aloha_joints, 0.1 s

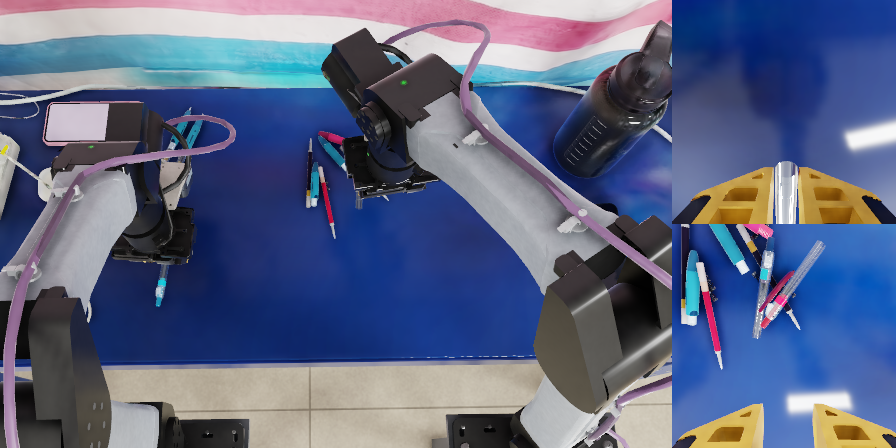R joints 32 104 86 -66 4 23, 313 -50 115, 13 -1 -99, 14 -99 3, 21. L joints 1 90 54 -55 0 6, 247 229 44, -2 -1 -100, -9 -100 1, 8. Camera 1 25 847, 33 -2 -94, -2 -100 1
[0.011, 1.568, 0.941, -0.964, 0.009, 0.098, 0.09, 0.559, 1.816, 1.508, -1.159, 0.074, 0.406, 0.22]

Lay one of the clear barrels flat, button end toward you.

[0.046, 1.552, 0.881, -0.895, 0.000, 0.054, 0.00, 0.617, 1.955, 1.621, -1.166, 0.053, 0.467, 0.21]
